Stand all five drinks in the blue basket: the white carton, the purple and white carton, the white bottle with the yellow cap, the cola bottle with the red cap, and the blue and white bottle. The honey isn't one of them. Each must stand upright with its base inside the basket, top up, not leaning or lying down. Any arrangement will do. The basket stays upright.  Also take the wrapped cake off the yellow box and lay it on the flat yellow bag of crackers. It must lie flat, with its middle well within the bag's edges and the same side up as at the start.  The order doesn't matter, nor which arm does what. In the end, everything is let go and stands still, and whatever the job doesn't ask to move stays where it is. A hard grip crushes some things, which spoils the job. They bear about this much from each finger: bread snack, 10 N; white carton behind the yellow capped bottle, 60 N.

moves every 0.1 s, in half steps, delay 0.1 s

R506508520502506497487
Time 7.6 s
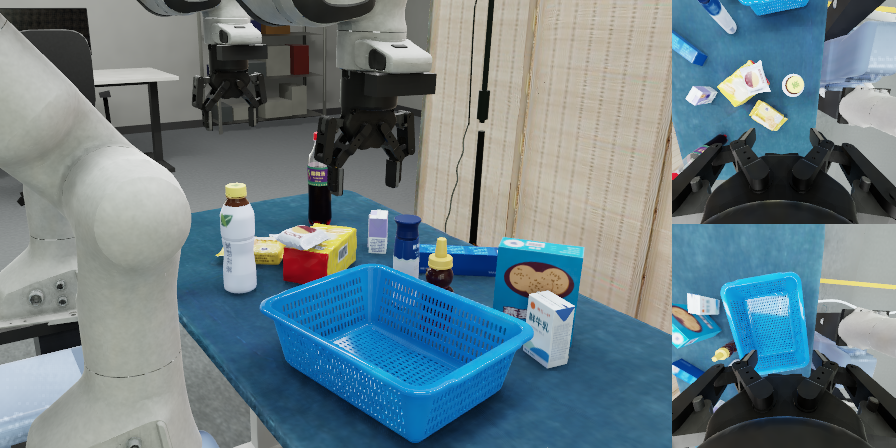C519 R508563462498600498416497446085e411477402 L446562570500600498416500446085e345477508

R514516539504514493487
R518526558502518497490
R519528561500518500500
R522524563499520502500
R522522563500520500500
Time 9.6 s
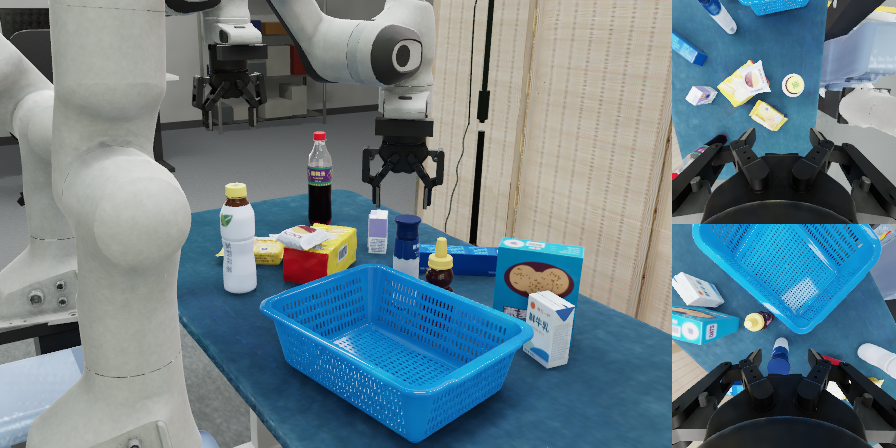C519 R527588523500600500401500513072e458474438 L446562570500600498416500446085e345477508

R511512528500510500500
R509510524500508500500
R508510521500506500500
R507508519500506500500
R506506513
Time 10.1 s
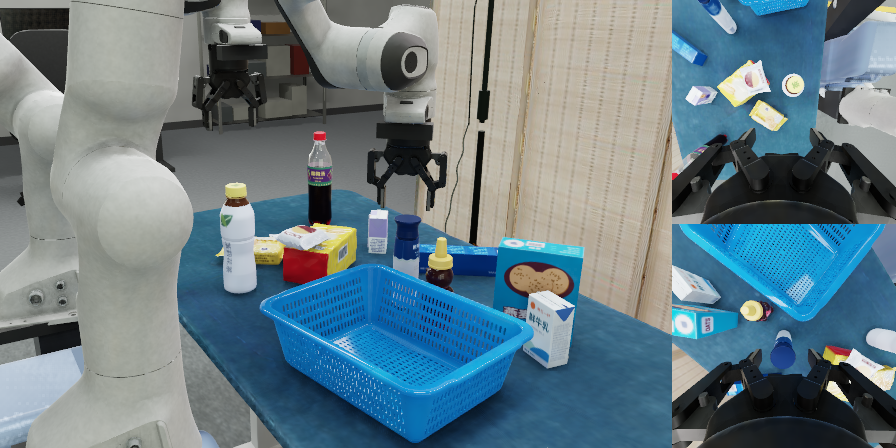C519 R529590529500600500402500521072e464477443 L446562570500600498416500446085e345477508

R505506510498504499500
R504506512
R505506515498504499500
R507506511
R504504505
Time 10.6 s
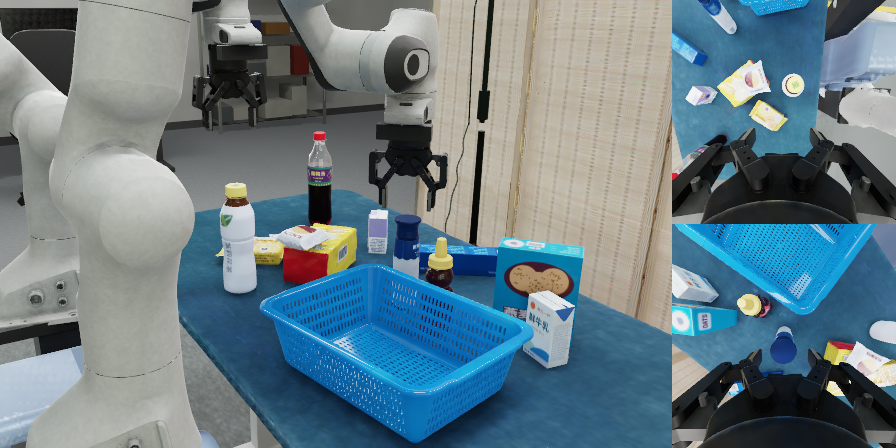C519 R531591532500600500403500524072e466478445 L446562570500600498416500446085e345477508

hold
hold
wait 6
R503520502
R505536503
R505532503
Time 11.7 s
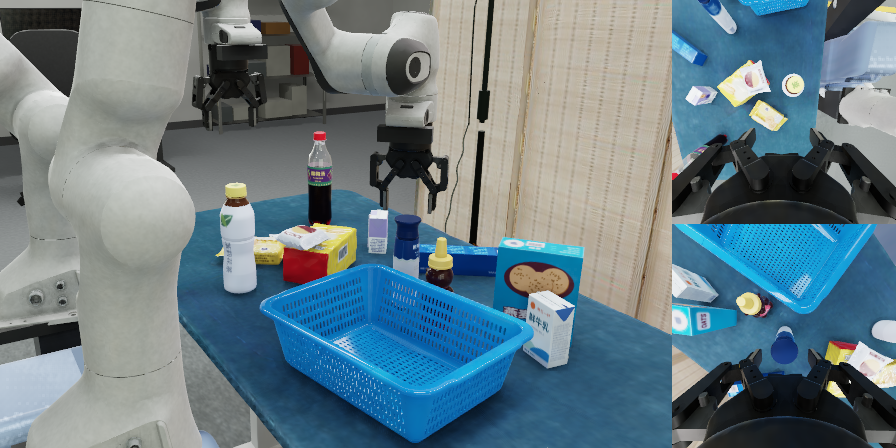C519 R531595533500600499403500524072e467479446 L446562570500600498416500446085e345477508

R502524501
R498516499
R498524499
R502522501
R502514501
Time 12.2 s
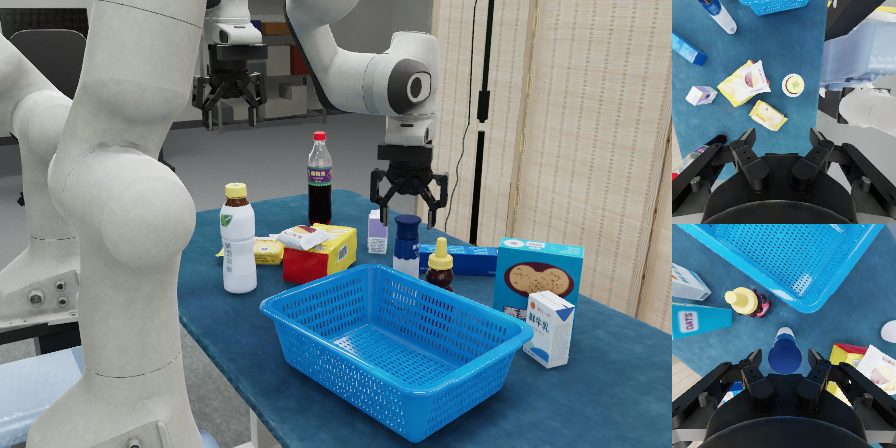C519 R531601533500600499403500524072e470481448 L446562570500600498416500446085e345477508

R500510500
R500512500
R500516500
R502516501
R500508500
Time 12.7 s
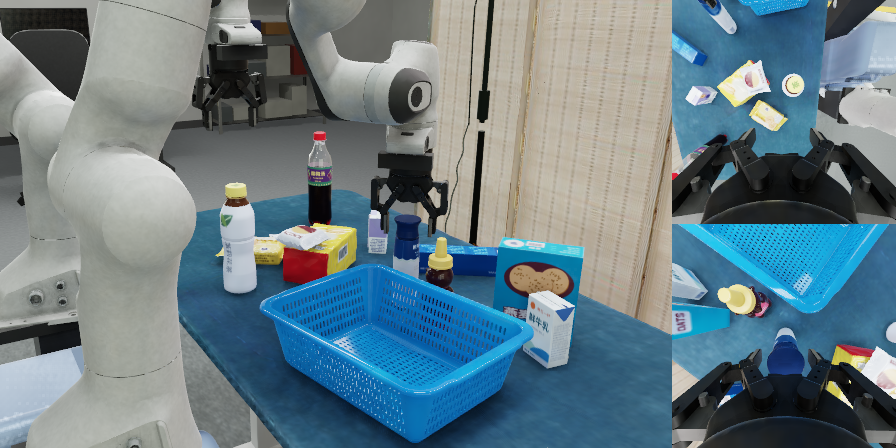C519 R531604533500600499403500524072e471482449 L446562570500600498416500446085e345477508

hold
hold
hold
R500498500502500501460 L503514483500500500487
R500498500502500501460 L505528468501502498487
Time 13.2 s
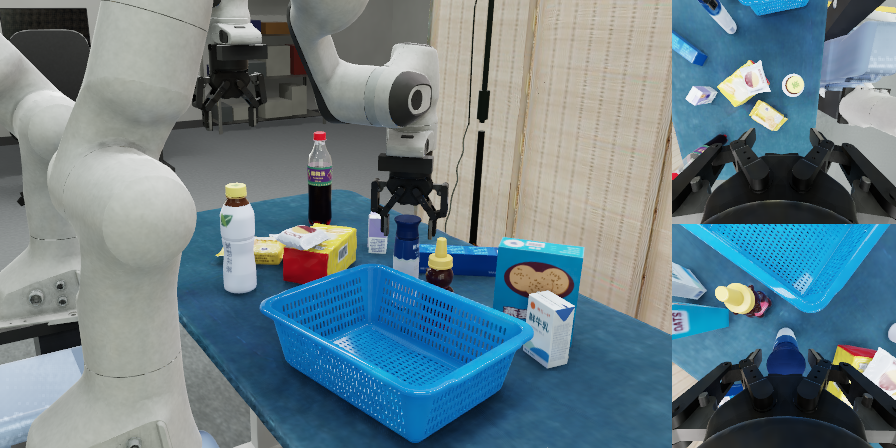C519 R531604533500600499403500524069e471482449 L446563569500600498416499446082e345478508

R498498499500500500460 L510544452501502498490
R498498499500500500460 L510546450
R500498500500500500460 L511546448
R500498500500500500460 L511544448502502501500
R500476500500500500460 L509538454
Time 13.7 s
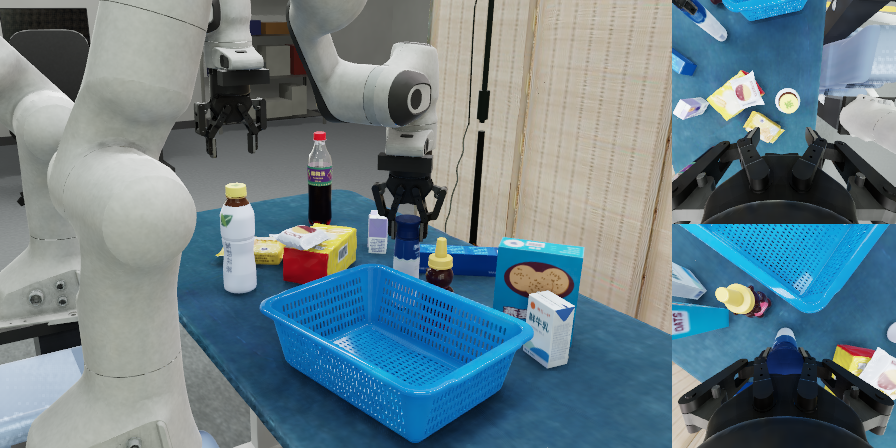C519 R531604533500600500403500524041e470481448 L448575556500600499415500447072e344478508

R499454497500500500460 L510534461
R497432493500500500460 L509526473
R493428489 L506522478
R493432489 L505510489
R493432489 L502502497
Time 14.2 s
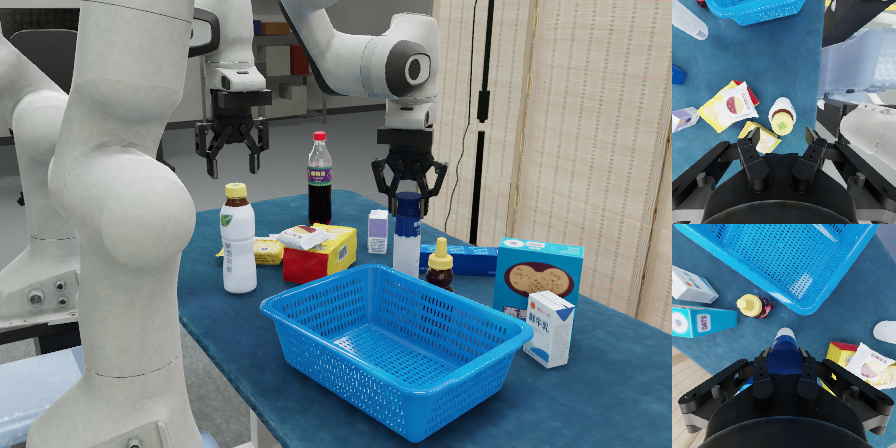C519 R530589531501600500403501524041e464478444 L449580549500600500415500448072e344478508

R493432489501502503490
R492432486
R488440474
R482446461
R473464448500502500490
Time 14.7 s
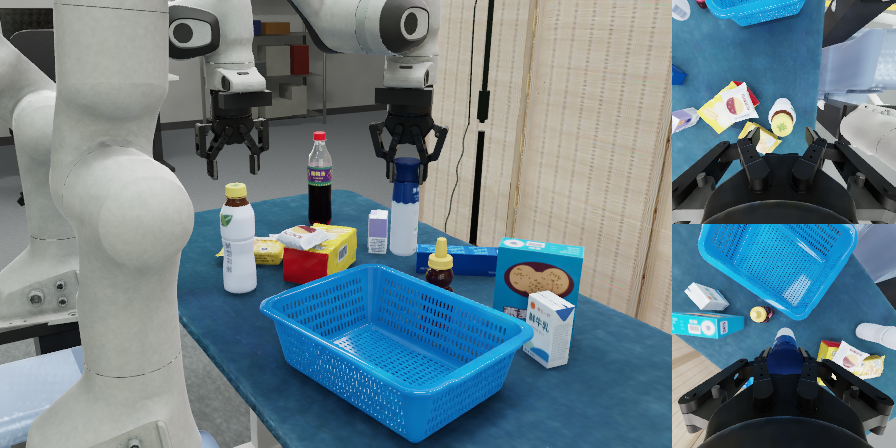C519 R528573525500600500403500525041e455473437 L449580549500600500415500448072e344478508

R473476441
R472494438500502500490
R472502438
R471506440501502498490
R471506440503504499490
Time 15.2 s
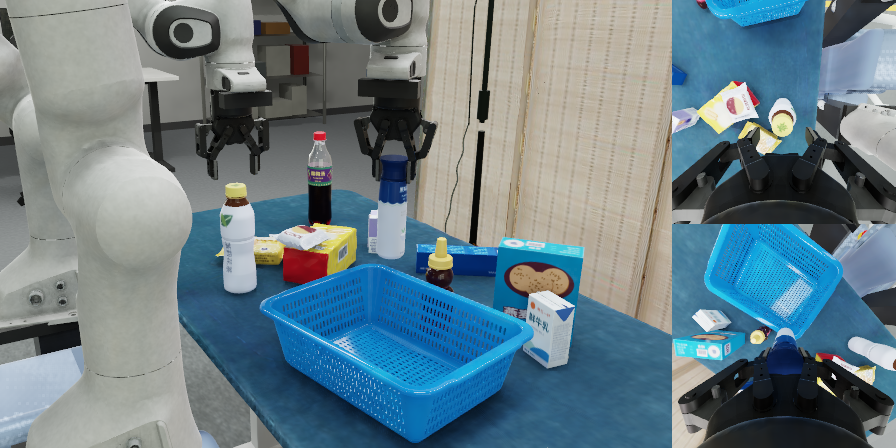C519 R520571509500600499404500528041e443470428 L449580549500600500415500447072e344478508

R475508445
R480510455
R485508467
R487506476501502498490
R490506478
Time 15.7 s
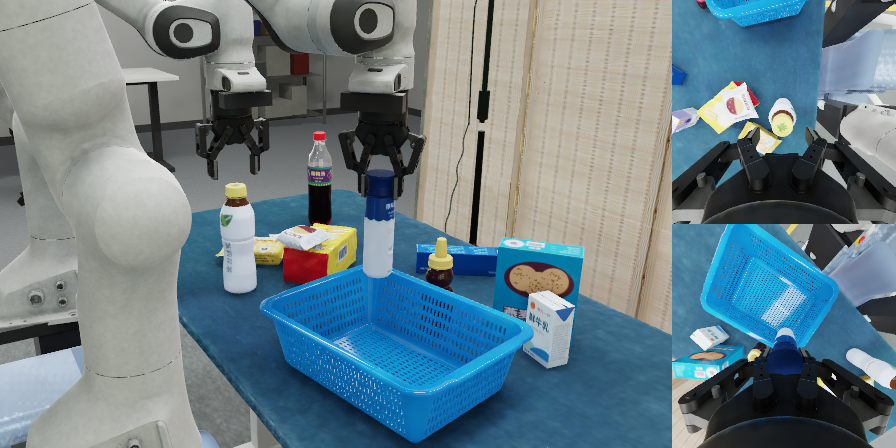C519 R515574498500600499404500529041e434470421 L449580549500600499415500447072e344478508

R493508481
R494506487
R496500491
R496500491
R496502491
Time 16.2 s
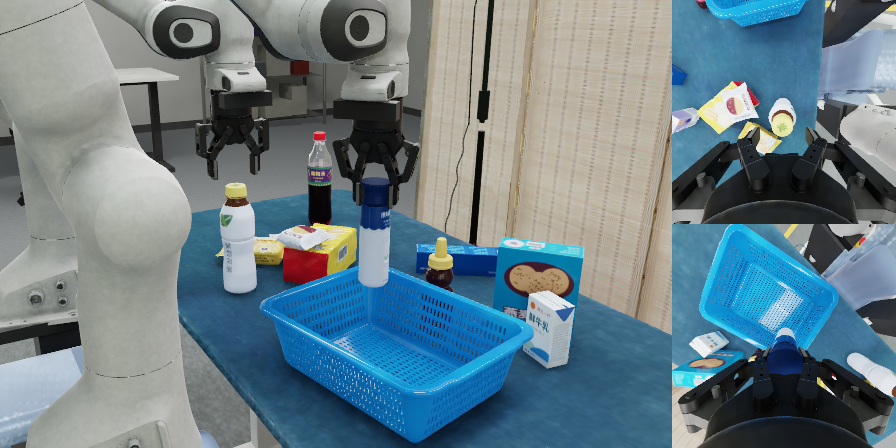C519 R513576494500600499405500530041e431470419 L449580549500600499415500448072e344478508

R496504488
R496502491
R498498496
R500496500
R501496503
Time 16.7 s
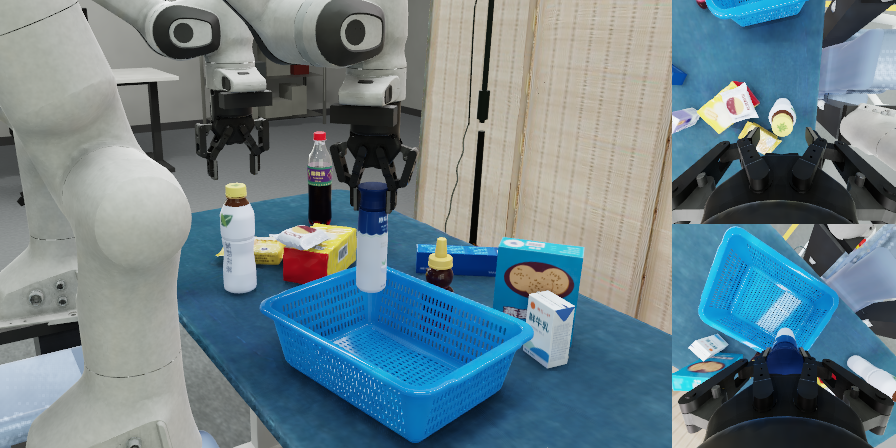C519 R513577492500600500405500530041e429470418 L449580549500600499415500448072e345478509

R501496503
R501496503
R501496503
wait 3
R498520499 L499520502
R498540499 L499538502
R500564500 L501546503
R502568504 L502538501
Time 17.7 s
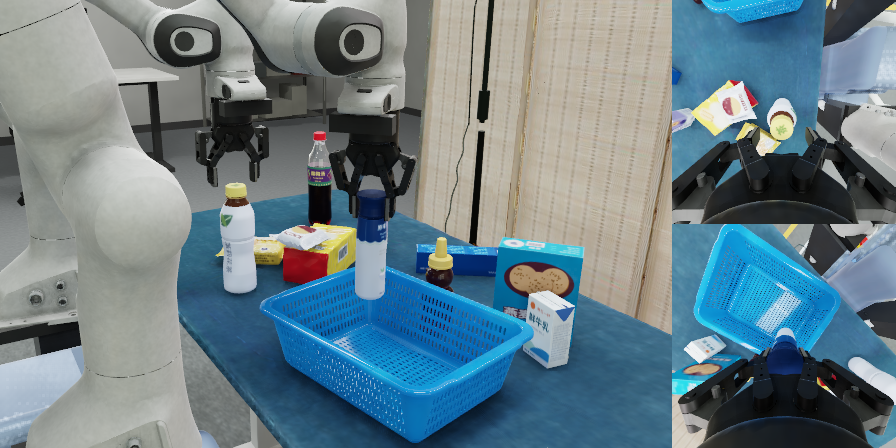C519 R512584492500600500404500530041e431470419 L449587549500600499415499447072e347476509

R503540502 L501518498
R503534502 L501510498
R503534499 L501504498
R503546499 L501504498
R504528500 L501504498
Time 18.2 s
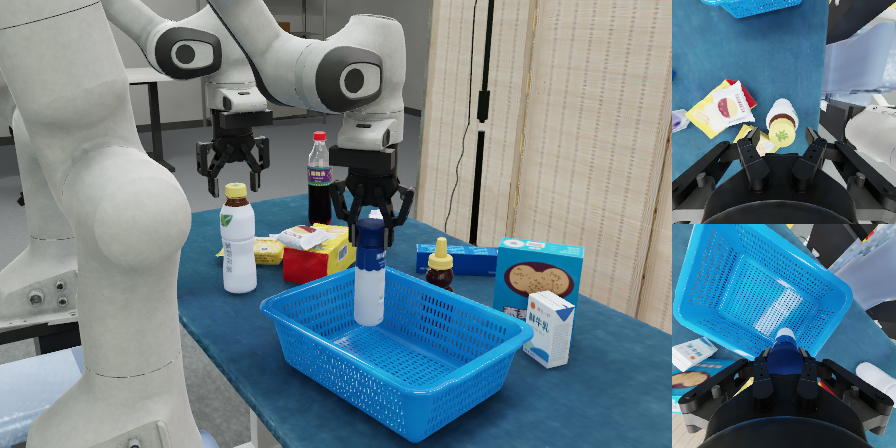C519 R512595492500600500404500530041e437470423 L449589549500600499415499448072e349475511

R503514502
R502516501
R501524498
R503522499
R502514501
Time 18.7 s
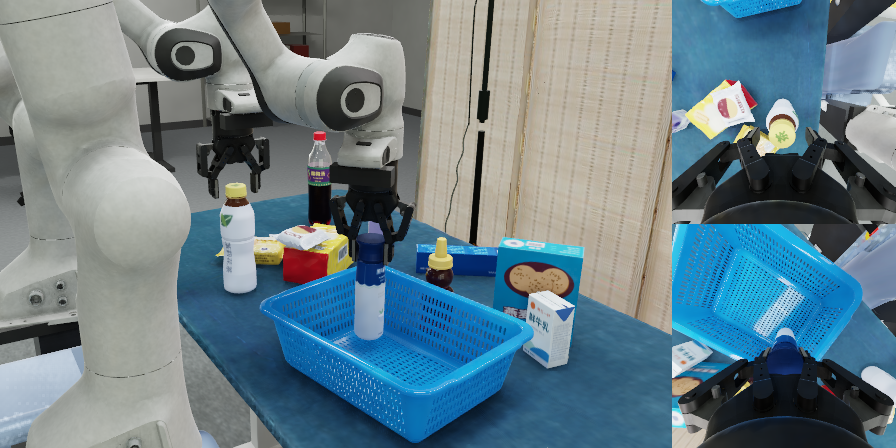C519 R512600492500600500404500530041e441470426 L449590549500600499415500448072e349475511

R502512501
R503516499
R503518499
R502512501
R502506501
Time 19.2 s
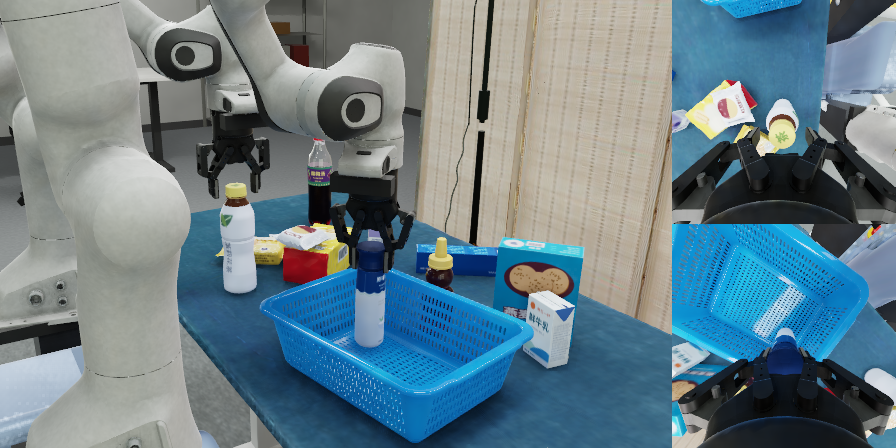C519 R512602492500600500404500530041e443470427 L449590549500600499415500448072e349475511

hold
hold
hold
R503500499500502500530 L499500502500502500460
R500500500500502500530 L499500502500502500460
R500492500500500500530 L499500502500500500460
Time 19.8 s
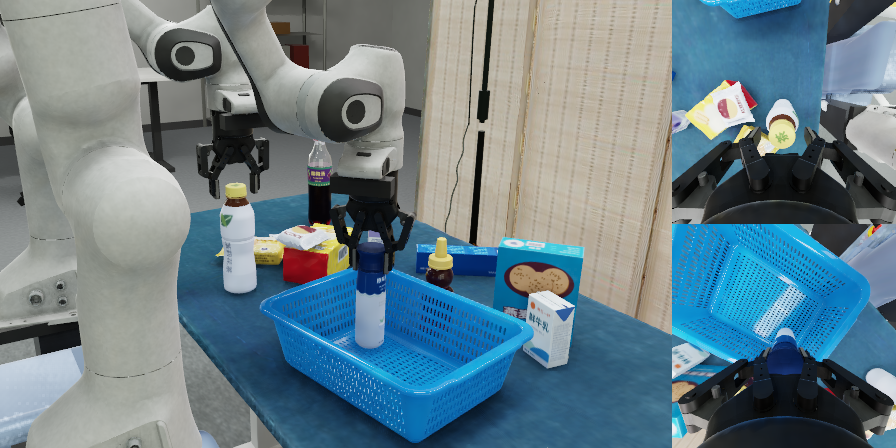C519 R513602492500600500405500530048e442470427 L449590549500600499415500448059e349475511

R499486502500500500524 L500500500500500500460
R501458498499500502515 L500500500500500500460
R498438496499500502507 L500500500500500500460
R499432483 L500500500500500500460
R501440472 L500498500500500500461
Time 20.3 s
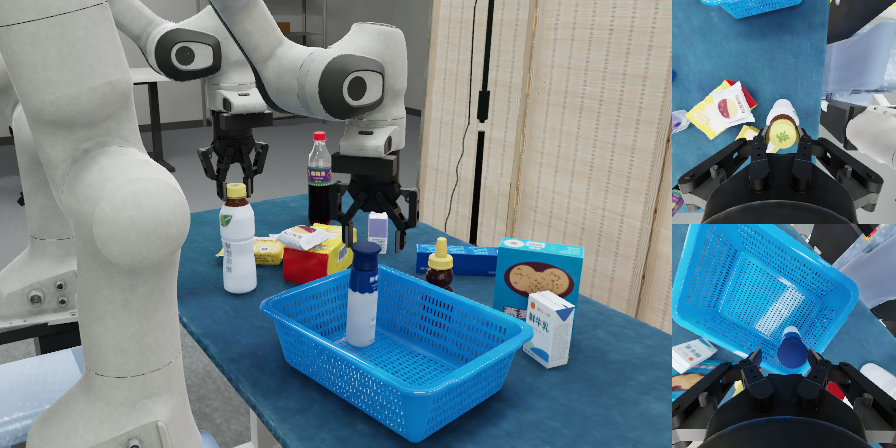C519 R513591491501600500405501530072e437470423 L449590549500600499415500448039e349476510

R506460452 L500482500500500500461
R508468441 L500466500
R509482431 L510442487
R509488431 L519432476
R511492432 L528446458
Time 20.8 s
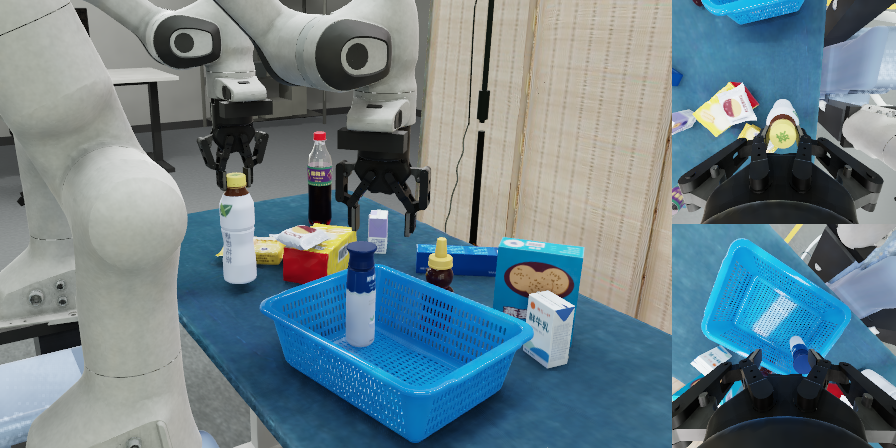C519 R516583477500600500405500530072e426471416 L451581547500600500415500448039e346477509

R508490432 L533460450500502500490
R508488432 L537468447
R508490432 L540466447
R511492432 L538464449
R511492432 L538464446
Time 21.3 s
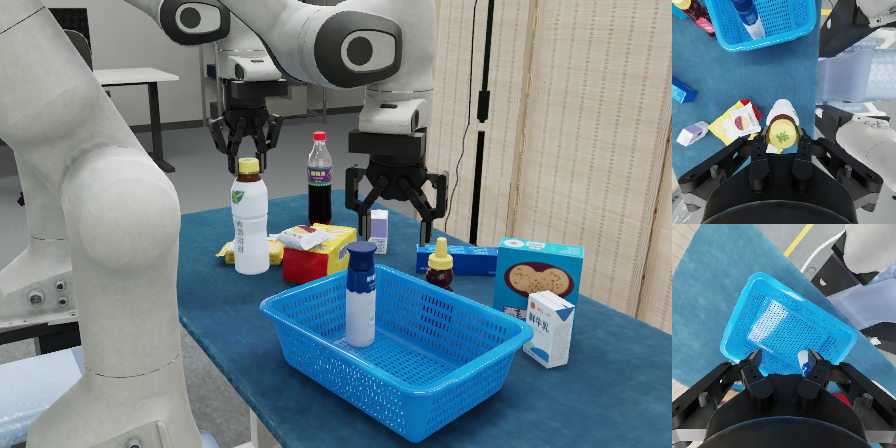C519 R520581459500600500405500530072e420472411 L459573534500600500414500449039e347476510

R508490432 L537464447500502500490
R508488432 L538466449
R508490432 L537466447
R510490434 L538466446
R509490435 L538464446
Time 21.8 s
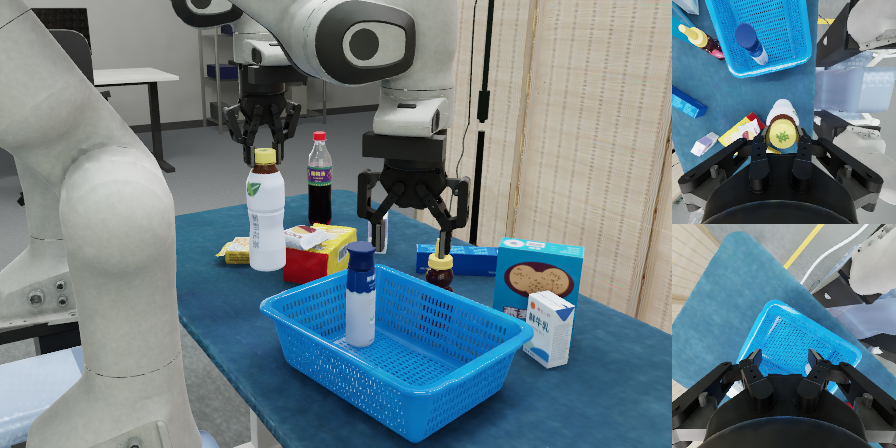C519 R523578441500600500405500530072e415474409 L468565520500600500413500450039e352474511

R509490435 L538464446498502499490
R508490432 L538466446
R508490432 L538466446
R510488434 L539476444
R511488436 L539484444499502502490
